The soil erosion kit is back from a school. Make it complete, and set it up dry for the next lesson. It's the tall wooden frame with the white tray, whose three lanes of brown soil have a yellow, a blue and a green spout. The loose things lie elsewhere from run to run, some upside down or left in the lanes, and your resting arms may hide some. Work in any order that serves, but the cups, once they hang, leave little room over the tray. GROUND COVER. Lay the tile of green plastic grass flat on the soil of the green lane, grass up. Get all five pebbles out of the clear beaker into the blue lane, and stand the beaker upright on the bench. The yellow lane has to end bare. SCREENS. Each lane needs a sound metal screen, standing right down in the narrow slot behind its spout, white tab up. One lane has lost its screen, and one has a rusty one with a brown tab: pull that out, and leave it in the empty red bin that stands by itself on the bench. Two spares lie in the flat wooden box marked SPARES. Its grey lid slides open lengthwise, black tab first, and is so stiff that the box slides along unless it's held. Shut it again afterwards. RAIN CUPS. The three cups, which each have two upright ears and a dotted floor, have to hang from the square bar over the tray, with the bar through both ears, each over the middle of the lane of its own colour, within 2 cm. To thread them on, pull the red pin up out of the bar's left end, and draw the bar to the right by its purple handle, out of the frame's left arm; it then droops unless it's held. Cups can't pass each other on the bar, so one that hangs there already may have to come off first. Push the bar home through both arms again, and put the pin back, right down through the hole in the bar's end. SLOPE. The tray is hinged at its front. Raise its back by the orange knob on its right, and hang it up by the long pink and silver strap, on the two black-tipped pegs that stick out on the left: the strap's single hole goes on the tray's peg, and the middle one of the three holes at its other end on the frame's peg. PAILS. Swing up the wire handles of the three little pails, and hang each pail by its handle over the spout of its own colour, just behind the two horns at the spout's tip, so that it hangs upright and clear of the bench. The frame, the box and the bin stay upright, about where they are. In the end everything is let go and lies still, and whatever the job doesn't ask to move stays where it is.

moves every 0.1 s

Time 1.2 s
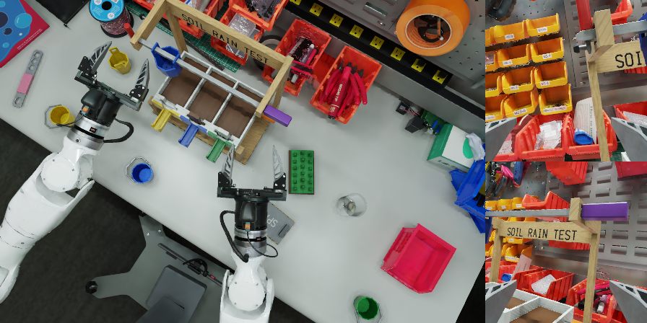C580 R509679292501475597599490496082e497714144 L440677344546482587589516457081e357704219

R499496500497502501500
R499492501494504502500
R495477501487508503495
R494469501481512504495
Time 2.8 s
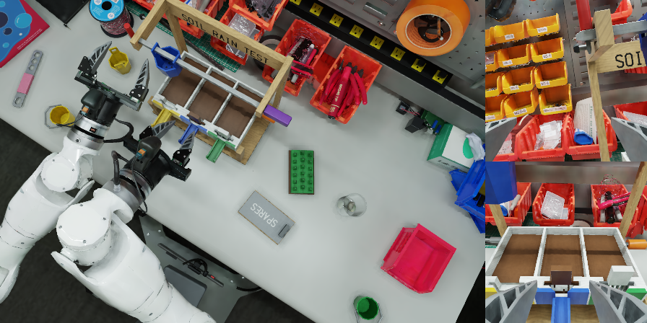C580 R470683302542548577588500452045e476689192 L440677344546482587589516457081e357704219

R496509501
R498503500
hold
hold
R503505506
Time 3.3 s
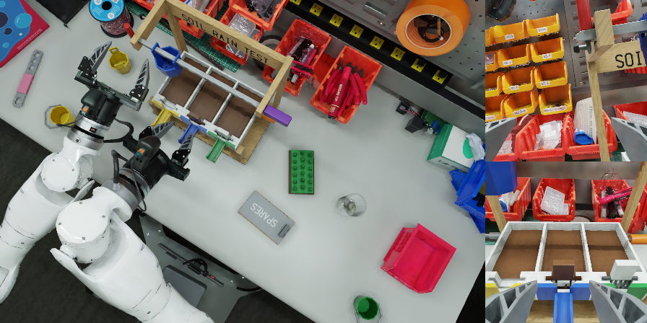C580 R469685302542550576587500451045e475688192 L440677344546482587589516457081e357704219

R507509513
R514515520
R518518525
R516515520
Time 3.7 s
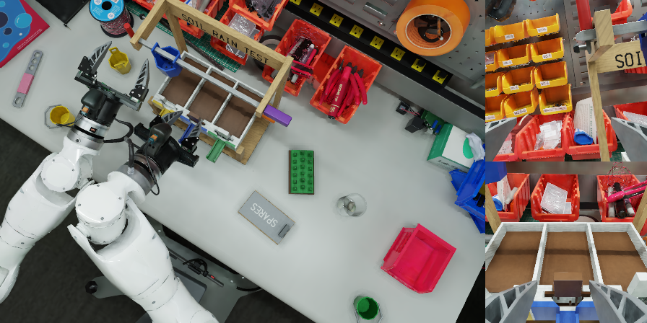C580 R474691311542550576587501452045e477686193 L440677344546482587589516457081e357704219

R512510513
R505504506500501499467
R503501501500501499467
R500499500500500500480
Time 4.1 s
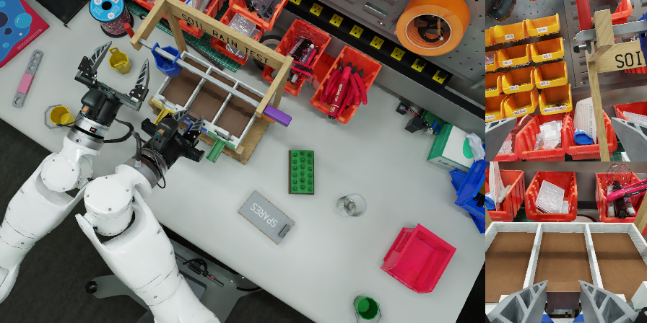C580 R476693313543550576587500451026e478684194 L440677344546482587589516457081e357704219

R500499500500500500487
R500499500500500500487
R500499500500500500487
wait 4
Re511490503
Re522481505
R501499501e522479505
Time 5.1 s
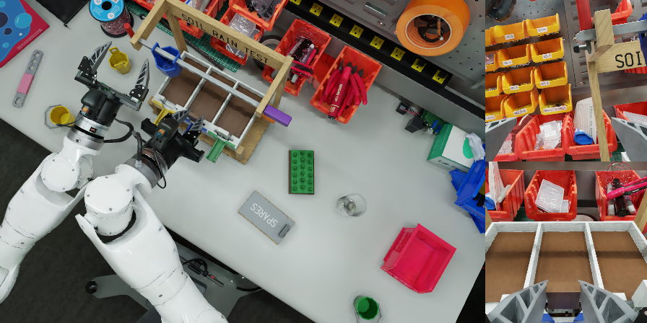C580 R476693313542550575587501451025e482681195 L440677344546482587589516457081e357704219

R501499501
R502498501
R502499500
hold
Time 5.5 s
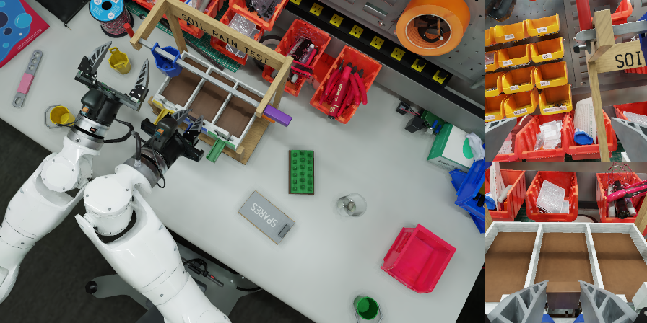C580 R476693313543550575587500451025e484679195 L440677344546482587589516457081e357704219

hold
hold
hold
hold
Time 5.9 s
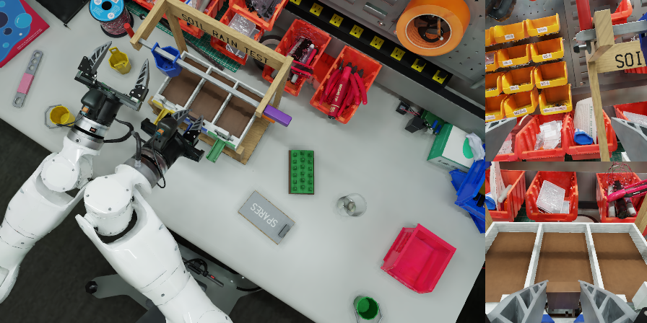C580 R476693313542550576587500451025e485678195 L440677344546482587589516457081e357704219

hold
hold
hold
R501495500
R501490500
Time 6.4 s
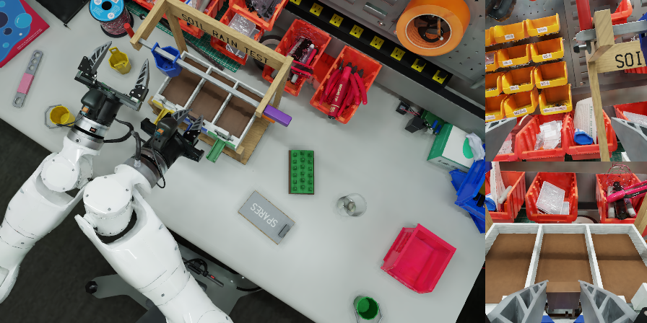C580 R476692313543550576587500451025e485677196 L440677344546482587589516457081e357704219

R501479500
R501471500
R501472500
R502477499
